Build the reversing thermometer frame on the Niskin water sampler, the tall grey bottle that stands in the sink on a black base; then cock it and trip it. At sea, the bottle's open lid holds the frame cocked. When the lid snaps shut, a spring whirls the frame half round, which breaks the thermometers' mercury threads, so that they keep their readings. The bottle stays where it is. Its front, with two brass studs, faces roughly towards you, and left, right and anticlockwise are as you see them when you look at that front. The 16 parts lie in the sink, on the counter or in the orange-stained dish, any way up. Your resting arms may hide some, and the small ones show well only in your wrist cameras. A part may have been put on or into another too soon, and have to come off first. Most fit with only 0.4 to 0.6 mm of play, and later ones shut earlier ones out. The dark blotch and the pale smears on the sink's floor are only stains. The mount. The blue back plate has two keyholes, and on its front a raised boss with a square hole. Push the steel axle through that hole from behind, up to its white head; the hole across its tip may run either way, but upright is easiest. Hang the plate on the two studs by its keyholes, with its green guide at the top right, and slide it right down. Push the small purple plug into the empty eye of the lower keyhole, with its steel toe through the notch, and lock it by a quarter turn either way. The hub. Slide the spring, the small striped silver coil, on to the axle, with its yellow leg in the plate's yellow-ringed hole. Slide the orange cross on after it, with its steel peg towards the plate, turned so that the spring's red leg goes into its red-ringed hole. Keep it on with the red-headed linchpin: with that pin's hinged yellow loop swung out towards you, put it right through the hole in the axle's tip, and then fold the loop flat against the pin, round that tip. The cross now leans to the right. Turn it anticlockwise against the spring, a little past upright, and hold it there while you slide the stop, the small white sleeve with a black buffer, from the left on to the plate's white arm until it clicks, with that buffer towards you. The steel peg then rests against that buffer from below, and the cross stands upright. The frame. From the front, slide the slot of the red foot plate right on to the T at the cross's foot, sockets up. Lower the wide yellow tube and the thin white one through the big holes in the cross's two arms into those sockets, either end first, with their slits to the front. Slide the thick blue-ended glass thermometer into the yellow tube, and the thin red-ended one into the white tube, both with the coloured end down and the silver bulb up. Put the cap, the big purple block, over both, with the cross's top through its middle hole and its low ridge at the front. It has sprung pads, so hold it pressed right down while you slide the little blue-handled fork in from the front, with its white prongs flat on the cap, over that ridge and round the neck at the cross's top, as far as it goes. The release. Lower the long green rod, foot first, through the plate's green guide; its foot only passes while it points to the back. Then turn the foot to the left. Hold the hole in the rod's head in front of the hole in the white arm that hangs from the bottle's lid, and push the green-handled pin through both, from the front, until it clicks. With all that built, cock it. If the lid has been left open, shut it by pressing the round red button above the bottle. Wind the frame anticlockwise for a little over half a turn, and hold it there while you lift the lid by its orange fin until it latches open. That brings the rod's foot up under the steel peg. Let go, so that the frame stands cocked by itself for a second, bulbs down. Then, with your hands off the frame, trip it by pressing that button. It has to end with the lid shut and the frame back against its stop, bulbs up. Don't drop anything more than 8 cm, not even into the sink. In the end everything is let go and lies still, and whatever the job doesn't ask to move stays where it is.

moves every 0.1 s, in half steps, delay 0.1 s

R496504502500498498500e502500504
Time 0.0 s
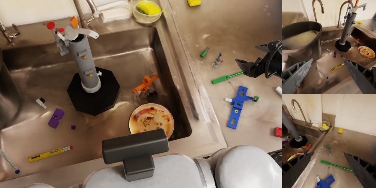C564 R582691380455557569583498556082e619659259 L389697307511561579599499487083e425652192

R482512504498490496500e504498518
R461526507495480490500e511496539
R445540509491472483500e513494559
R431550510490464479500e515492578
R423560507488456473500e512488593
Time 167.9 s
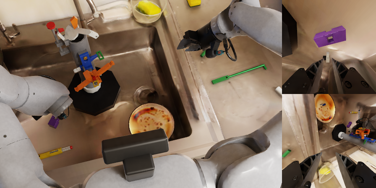C564 R535708393440579510421443478037e603628321 L405765366461587529439499421022e418639317

L504504500
L502502500
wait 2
L497510506500502500500
L491520509
L485524511502504500500
L485524511
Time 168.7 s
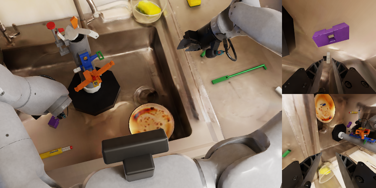C564 R535708393440579510421443478037e603628321 L403768368462587531437500422022e418641318

L487520507
L489522507
L489526507
L491526507
L495522508
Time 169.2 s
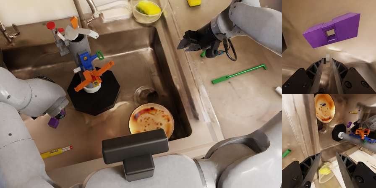C564 R535708393440579510421443478037e603628321 L400774369461587531437499422022e418646318

L497518508
L500512504
L502508504
L504504502500502500477
L504502502500502500477
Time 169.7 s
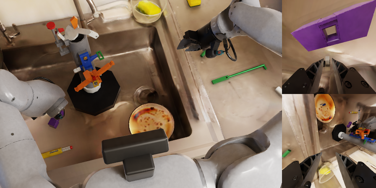C564 R535708393440579510421443478037e603628321 L399776370461587531437499422010e419649319

L504502500500502500490
L504502500500502500491
L504502500500500500491
hold
L504488498
L504474496
L504454498
L502442496
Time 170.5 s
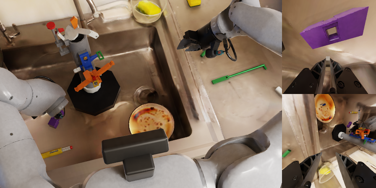C564 R535708393440579510421443478037e603628321 L400772370462587531436499423010e418646318

L502460500
L498486502
hold
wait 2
R488502497501502506500 L502494498498506500491
R476504494501504510500 L506488499498514500491
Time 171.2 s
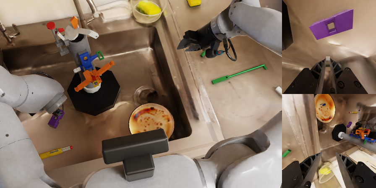C564 R534708394439579511421442478037e603629321 L400767370462587531435499424010e418640317

R471504487501504514500 L510484501500516500491
R471504487501504514500 L510484499500514500491
R471506487501504514500e502500498 L510484501500514500491
R481504490499502508500e498494500 L506490501500510500491
R483506488499502506463 L506490501500510500491
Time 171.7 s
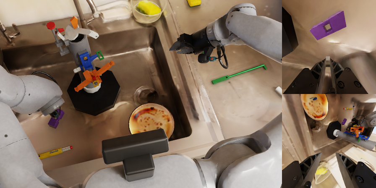C564 R527709391432572514427434481037e605630320 L402763370466587536426499432010e418636316

R477502492501502510463 L508488501500514500491
R473506488501504514478 L510484501500514500491
R471506487501504514500 L510486501500514500491
R471506485499504514500 L510486501500514498491
R477504490499504510500 L508488499500512500491
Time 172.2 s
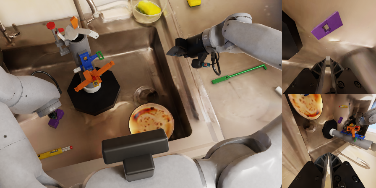C564 R521710389425564517434427482000e606632320 L404760370471587539418499442010e418632315

R477504488501504510500 L508486501500512500491
R473504490501504512500 L510486501500514500491
R471506487499502514500 L510484503500514500491
R471506487501504514500 L510486501500514500491
R471506485501504512500 L510486501500514500491
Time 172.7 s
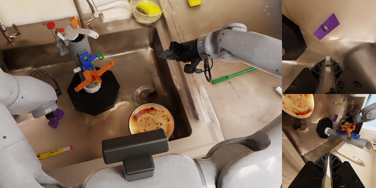C564 R514710388420555521441421483000e606634320 L406757370475587543412499452010e418628314

R477504486499502510500 L508488499500512500491
R477504490499502512500 L508486501500512500491
R473504490501504512500 L510486501500514500491
R471508485501504512500 L510486503500514500491
R471506485499504514500 L510486501500514500491
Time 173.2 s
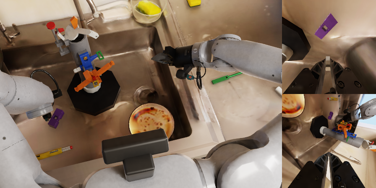C564 R507711385415545525450415484000e605637322 L408754370481587546407499464010e418625313

R471508485499504512500 L510484501500514500491
R475506488499502510500 L508488499500512500491
R475506486499502510500 L508488501500512500491
R473506488501504512500 L510486501500514500491
R471506485501502512500 L510484501500514500491
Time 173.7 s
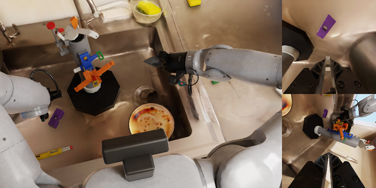C564 R501712383412537529458411485000e604639324 L410751370486587547403499474010e419622312

R471508485499502512500 L510486501498514500491
R471508485499504512500 L510486501500514500491
R475508486499502510500 L508486503500512500491
R473506486501502510500 L508486501500512500491
R471506489501504512500 L510486501500514500491
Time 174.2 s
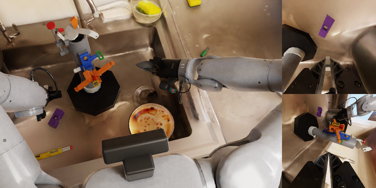C564 R495713381409527532466407485000e601643328 L412748370492587548401499485010e420618310

R469508485499502512500 L510486499500514500491
R471508485499502512500 L508486501500514500491
R471506485501504512500 L508484501500514500491
R477508488501504510500 L508486501500512500491
R475508486499502510500 L508488501500512500491
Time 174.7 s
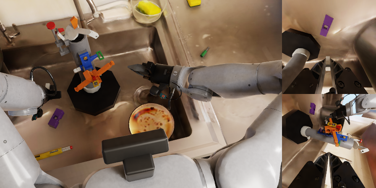C564 R488714379408517536476404485000e597647332 L414744370498587549400499497010e420616309

R473508488499502512500 L510488499500514500491
R471508487501502512500 L510486499500514500491
R471508487501504512500 L508484501500514500491
R471508487499504512500 L508484501500514502491
R473508488499502510500 L508488501500512502491
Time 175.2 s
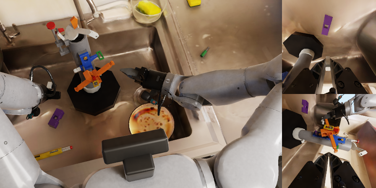C564 R480715376408506539487402484000e592653337 L416741370504587549401498511010e421613308

R474506498499502510500 L510486501500514500491
R475504508499502510500 L510484501500516500491
R473504512501502508500 L508482501500516500491
R473504512501502508500 L510484501500516500491
R475504510501502508500 L506484503500514502491
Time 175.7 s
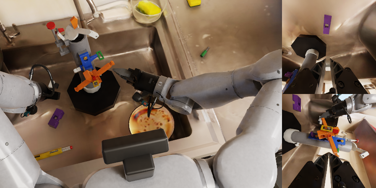C564 R474715379409498541495401484000e587658339 L419737370511587547403499525010e423610306

R484500503 L510478503500518502491
R490492497 L514474503500524500491
R492486495 L514472503500526500491
R488474495496494496500 L514466503502530500491
R487466493491486493500 L520460506502536500491
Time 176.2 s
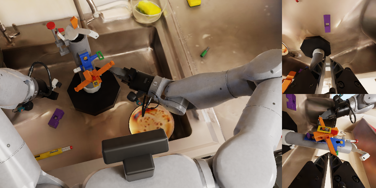C564 R471713377407501538494401487000e585657340 L423731369523588543412500548010e425607305

R485460493491484491500 L518458506502538502491
R483464492491486489500 L520458506502538502491
R477464488487488489500 L520458506502538502491
R473468486485490489500 L520458506502540500491
R475474488491494493500 L514468505500530500491
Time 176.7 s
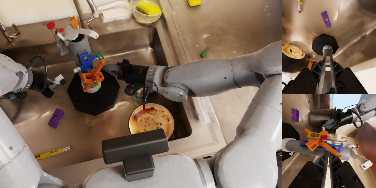C564 R466707375405514527485401497000e586649340 L428722369535587533432499574010e427604304

R479482490494496495500 L507478507502518502491
R485492491494498495500 L510482505502516502491
R487492491494498495500 L510484503500514500491
R487492491494498497500 L510486505500514500491
R489492493496498498500 L510488503502510500491
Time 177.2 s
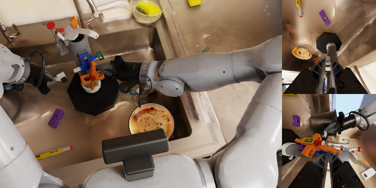C564 R463704373405519525481402503000e585645341 L430718369539588528443499582010e428603303

R491496493 L510492505502508500491
R491496493496500498500 L512494505500506500491
R493498493 L512494505500506500491
R492496495498500498500 L512496503
R492498495 L510498505500506500491
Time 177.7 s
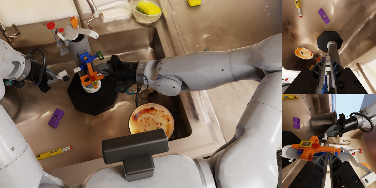C564 R461704372406522525479402505000e584644341 L431717370540588526447499585010e428603304

R492498495498498500500 L512498505500506500491
R494500495496498500500 L510498505
R494500497496500498500 L512498503500506500491
R494498495 L510496503500506500491
R492496495498500498500 L510496505
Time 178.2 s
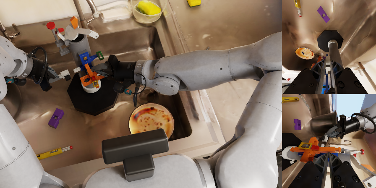C564 R460704372406524524477403507000e583643342 L433716371541588525450499587010e429603304

R494498495 L510498505500506500491
R492498495498500498500 L512498503500506500491
R494500495 L512498503
R494498495498500500500 L510496503500504500491
R496498498 L506498503
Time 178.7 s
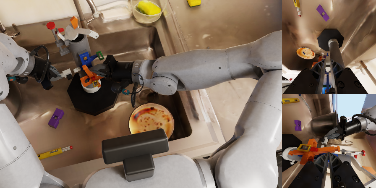C564 R458704371406526524476403509000e582643342 L435716371542588523453499588010e430604305

R498498498 L504498502
L504500500
L504500500
L504500500
L504500500
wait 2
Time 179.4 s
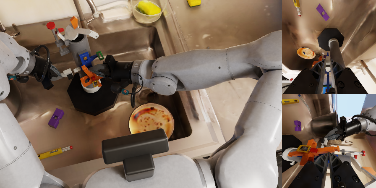C564 R458704371406526524476403510000e582643342 L435715372542588523454498589010e430604305

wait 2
L504500500
L506502501498500498491
L508502501
L506502503
L506500505
L504500504
L504500502
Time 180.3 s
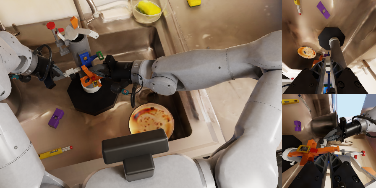C564 R458704371406526524476403510000e582643342 L437716372543588522454500589010e430604306

L504500502
L504500502
L504500502
L508500505
L510500505
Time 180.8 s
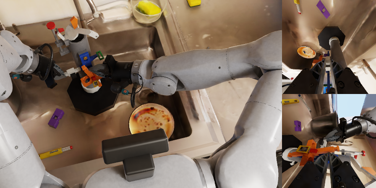C564 R458704371406526524476403510000e582643342 L438716373543588522454500589010e431604306

L511500507
L510500505
L508500505
L508500505
L508500505
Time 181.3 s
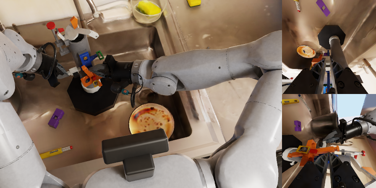C564 R458704371406526524476403510000e582643342 L440716374543588522454500589010e432604306

L506500505
L506500503
L506500503
L506500503
L506500503
